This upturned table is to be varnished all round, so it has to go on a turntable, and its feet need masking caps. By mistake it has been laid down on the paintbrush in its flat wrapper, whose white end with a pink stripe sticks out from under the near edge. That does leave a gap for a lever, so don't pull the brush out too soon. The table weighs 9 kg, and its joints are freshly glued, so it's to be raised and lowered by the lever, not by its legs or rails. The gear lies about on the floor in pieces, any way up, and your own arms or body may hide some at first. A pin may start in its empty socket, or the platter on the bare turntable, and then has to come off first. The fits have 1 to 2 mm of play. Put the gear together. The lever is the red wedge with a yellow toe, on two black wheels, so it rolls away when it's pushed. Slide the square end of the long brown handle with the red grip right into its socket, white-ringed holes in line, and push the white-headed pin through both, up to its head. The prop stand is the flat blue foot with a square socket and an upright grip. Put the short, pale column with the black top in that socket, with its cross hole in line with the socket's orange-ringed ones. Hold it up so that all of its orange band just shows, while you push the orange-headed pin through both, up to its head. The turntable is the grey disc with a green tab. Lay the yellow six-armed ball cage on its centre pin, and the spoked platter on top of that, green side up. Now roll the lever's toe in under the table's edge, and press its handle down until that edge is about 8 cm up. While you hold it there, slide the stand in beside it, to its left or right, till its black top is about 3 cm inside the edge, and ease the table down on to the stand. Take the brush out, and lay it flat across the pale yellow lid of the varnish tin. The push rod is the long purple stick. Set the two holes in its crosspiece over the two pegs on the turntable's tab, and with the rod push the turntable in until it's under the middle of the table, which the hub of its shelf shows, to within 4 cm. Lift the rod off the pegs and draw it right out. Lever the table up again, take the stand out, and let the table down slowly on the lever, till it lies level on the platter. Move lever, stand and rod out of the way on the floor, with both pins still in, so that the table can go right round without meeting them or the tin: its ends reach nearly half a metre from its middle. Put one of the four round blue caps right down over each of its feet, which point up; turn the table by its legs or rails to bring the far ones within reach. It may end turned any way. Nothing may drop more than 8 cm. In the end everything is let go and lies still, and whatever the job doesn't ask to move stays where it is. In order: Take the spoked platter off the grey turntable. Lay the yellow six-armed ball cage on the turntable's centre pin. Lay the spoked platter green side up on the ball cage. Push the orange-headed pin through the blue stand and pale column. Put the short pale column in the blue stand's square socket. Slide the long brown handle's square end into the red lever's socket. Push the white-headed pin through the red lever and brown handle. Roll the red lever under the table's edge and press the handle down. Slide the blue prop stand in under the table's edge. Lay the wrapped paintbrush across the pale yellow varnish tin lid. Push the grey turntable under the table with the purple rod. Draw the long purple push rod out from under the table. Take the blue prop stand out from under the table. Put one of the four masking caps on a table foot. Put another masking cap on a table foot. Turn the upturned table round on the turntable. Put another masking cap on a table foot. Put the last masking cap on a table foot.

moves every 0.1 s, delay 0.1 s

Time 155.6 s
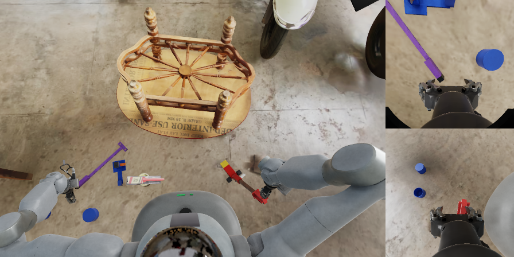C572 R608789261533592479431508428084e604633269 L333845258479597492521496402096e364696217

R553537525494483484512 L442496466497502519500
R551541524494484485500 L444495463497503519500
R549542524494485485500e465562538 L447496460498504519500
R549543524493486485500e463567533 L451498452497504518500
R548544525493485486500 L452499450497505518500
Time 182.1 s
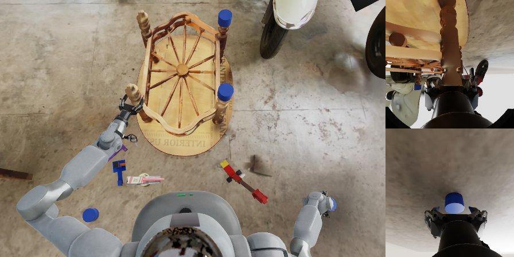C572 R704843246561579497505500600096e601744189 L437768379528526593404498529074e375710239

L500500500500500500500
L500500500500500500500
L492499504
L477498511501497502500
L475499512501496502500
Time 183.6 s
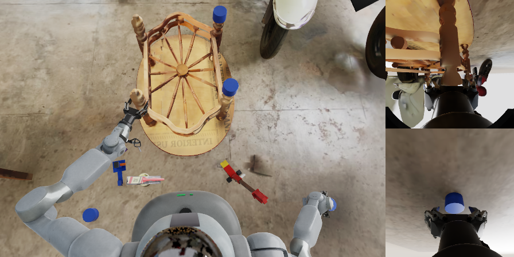C572 R704843246561579497505500600096e601744189 L442767376530525592405497532073e374710238

L531504483499505499500
L537504482499506499500
L540504481499506499500
L544503481499506499500
L545503482500506499500
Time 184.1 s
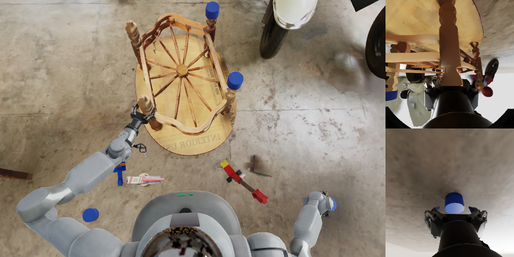C572 R704843246561579497505500600096e601744189 L455768369536526590407497538073e375711238

L545503484500506499500
L543503485499506500500
L540503488499505500500
L539502490500505500500e511515505
L538502493500505500500e513516506
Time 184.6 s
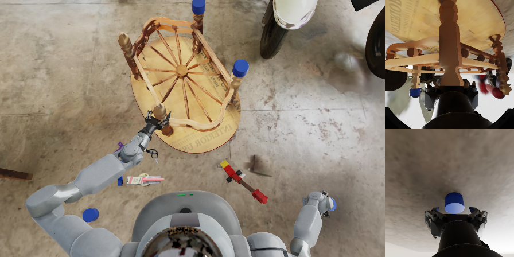C572 R704843246561579497505500600096e601744189 L475769363544526586411497546073e379716242

L538502493499505499500
L539501495500505500500
L540501497500505500500
L538501499500504500500
L500500500500500500500
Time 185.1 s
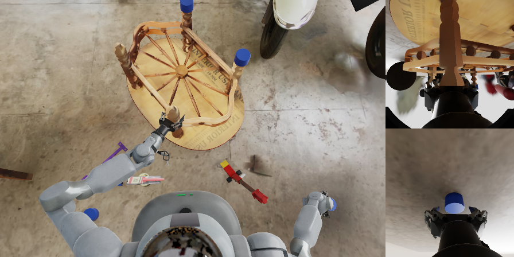C572 R704843246561579497505500600096e601744189 L491769361550526583415498552073e385721245

L500500500500500500500
L492502501
L493503504
L494502503
L496501502
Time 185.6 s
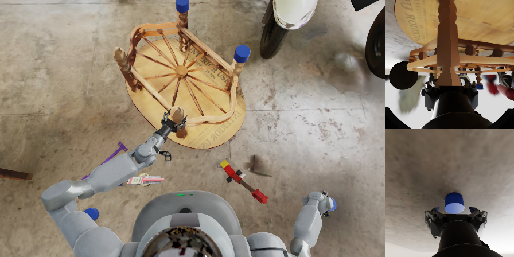C572 R704843246561579497505500600096e601744189 L493769360551526582415498553073e385721245

L497501502
L497501501
L496501500
L495501498
L494501493
L493501489499499500500
L502502488499498499500
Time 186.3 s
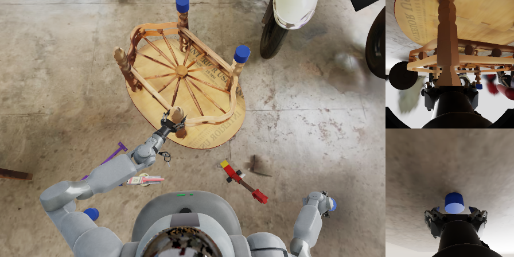C572 R704843246561579497505500600096e601744189 L491768358550526583415498552073e385722245

L512502490499497499500
L523502493499497500500
L529502496500497500500
L535502497500499499500
L539502496499500499500
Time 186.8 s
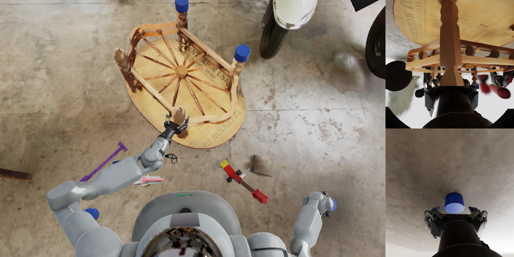C572 R704843246561579497505500600096e601744189 L498768358543526587411498545073e391726247

L537502498499499499500
L532502502500498500500
L526503505500497501500
L523503507500496501500e527515508
L521502506e525514506
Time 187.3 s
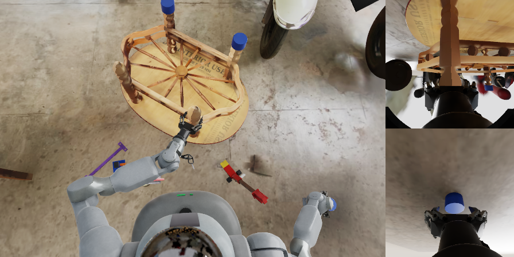C572 R704843246561579497505500600096e601744189 L514768359540526588409499542073e403733252

L519503505500498500500
L513504506500497500500
L513503505
L511503503
L510502502500499500500
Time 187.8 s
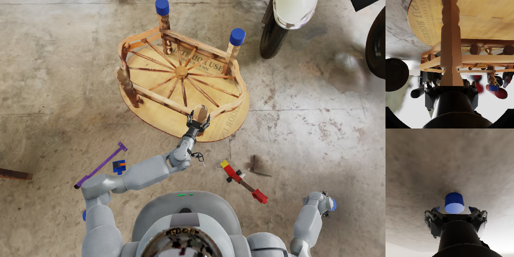C572 R704843246561579497505500600096e601744189 L521769361537526589408499538073e412737255

L507501502
L505501501
L503501500
L502501499
hold
